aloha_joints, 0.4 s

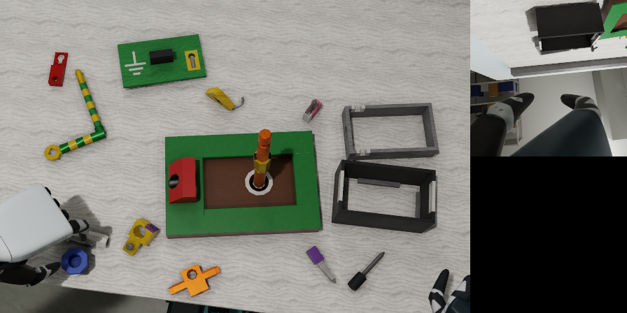R joints -51 -100 68 -48 -91 5 1, 352 -262 224, 87 8 -49, -3 99 11, 31, tips -6 67 201, 0 114 198, -12 80 139, -35 88 135, -57 99 133. L joints -62 85 -84 -28 20 -8 0, 337 262 91, -13 -21 -97, 81 -58 2, 43, tips -16 74 181, -7 170 173, 5 111 123, 28 117 119, 51 127 115. Camera 196 -3 1006, 33 5 -94, 14 -99 0
[-1.081, 1.481, -1.472, -0.481, 0.342, -0.133, -0.001, 0.44, -0.016, 0.074, 0.181, -0.007, 0.170, 0.173, 0.005, 0.111, 0.123, 0.028, 0.117, 0.119, 0.051, 0.127, 0.115, -0.887, -1.741, 1.184, -0.843, -1.595, 0.081, 0.021, 0.33, -0.006, 0.067, 0.201, 0.000, 0.114, 0.198, -0.012, 0.080, 0.139, -0.035, 0.088, 0.135, -0.057, 0.099, 0.133]

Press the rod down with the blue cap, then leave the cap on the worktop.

[-1.040, 1.462, -1.488, -0.450, 0.372, -0.136, 0.037, 0.51, -0.016, 0.075, 0.181, -0.007, 0.169, 0.173, 0.005, 0.111, 0.123, 0.028, 0.117, 0.119, 0.051, 0.127, 0.115, -0.887, -1.741, 1.184, -0.843, -1.595, 0.081, 0.021, 0.40, -0.006, 0.067, 0.200, 0.000, 0.114, 0.197, -0.012, 0.080, 0.138, -0.035, 0.088, 0.135, -0.057, 0.099, 0.133]
